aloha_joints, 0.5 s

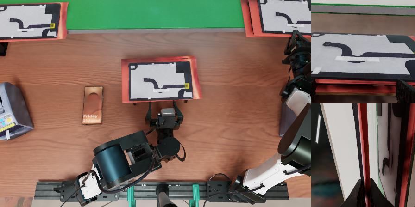R joints -28 109 59 48 -27 91, 505 -441 248, 100 -3 -3, -3 1 -100, 6. L joints -66 118 31 83 -68 -5, 293 4 126, 100 6 -3, 6 -100 0, 80. Camera 24 29 910, 33 0 -94, 1 -100 0
[-1.151, 2.062, 0.541, 1.450, -1.193, -0.080, 0.83, -0.490, 1.900, 1.035, 0.830, -0.476, 1.582, 0.07]

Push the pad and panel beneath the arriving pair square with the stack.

[-1.108, 2.079, 0.562, 1.447, -1.135, -0.060, 0.84, -0.490, 1.900, 1.035, 0.830, -0.476, 1.582, 0.00]
